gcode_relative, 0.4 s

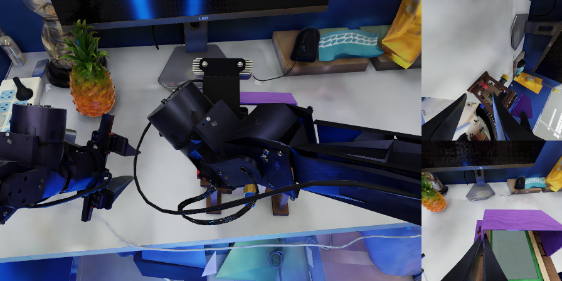R 402 -115 210, 80 -24 -55, -28 -96 0, 3. L 404 44 130, 41 -58 -70, 59 -42 69, 45. Camera 71 -12 607, 59 -15 -80, -25 -97 0

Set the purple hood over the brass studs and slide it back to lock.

T1 G91 G1 X0.1 Y-0.1 Z-3.0 A0.1 B-0.5 C0.3 S0.0
T2 G91 G1 X0.0 Y0.0 Z0.0 A0.0 B0.0 C0.0 S45.2
